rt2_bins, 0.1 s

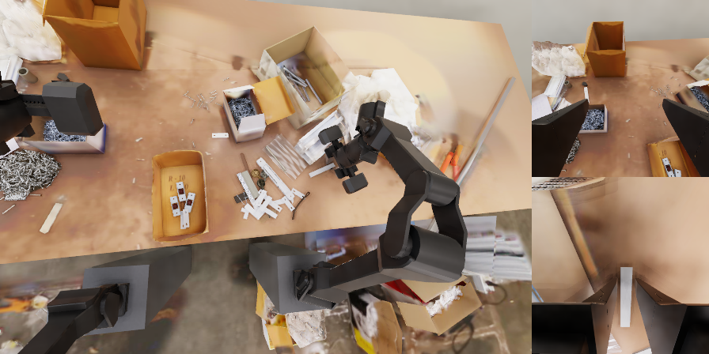R 322 -336 12, 2 1 -100, -92 -38 -2, 20. L 351 233 291, 77 0 -63, -1 -100 0, 86. Camera 141 -21 630, 23 -18 -96, -4 -98 17

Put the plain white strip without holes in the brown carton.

0 128 128 127 128 128 128 213 128 128 128 128 128 128 1
